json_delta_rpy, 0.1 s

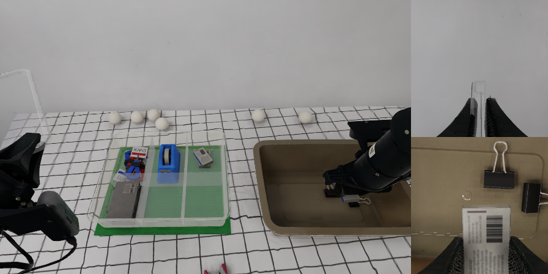R 285 -251 103, 20 0 -98, 5 -100 1, 30. L 267 283 269, 100 -6 0, 0 0 -100, 6. Camera 13 18 546, 69 2 -73, 0 -100 -3

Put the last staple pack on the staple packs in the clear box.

{"right": {"position": {"x": 5.7, "y": 11.0, "z": 6.9}, "rotation": {"roll": -0.1, "pitch": 0.0, "yaw": 1.9}, "grip": 0.23}, "left": {"grip": 0.00}}
